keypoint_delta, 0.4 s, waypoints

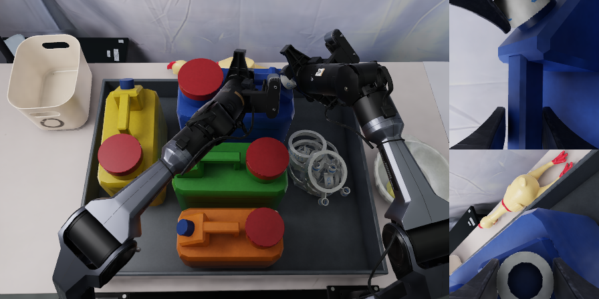R 157 621 466, -31 75 58, 68 60 -42, 41. L 59 625 465, 31 52 80, 0 84 -54, 28. Camera 920, 1 91 42, 100 -1 0

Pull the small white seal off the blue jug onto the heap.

R500501499529524484473474518 L501502500498476515498524485
